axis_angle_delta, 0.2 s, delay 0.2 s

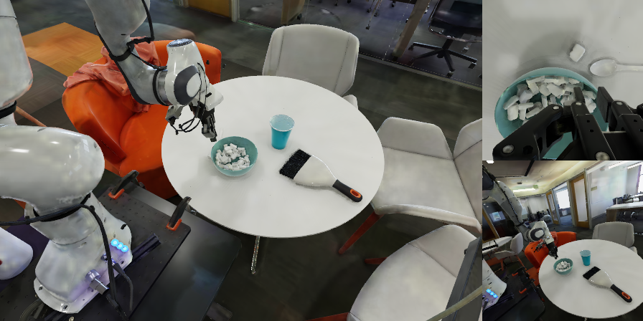R 478 -33 109, 7 -15 -99, 89 45 -1, 21. Camera -67 -420 756, 58 29 -76, 45 -89 0

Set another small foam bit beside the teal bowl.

position: -0.3 -5.1 0.6; rotation: 0.16 0.18 0.97 22.3; gripper: 2.1
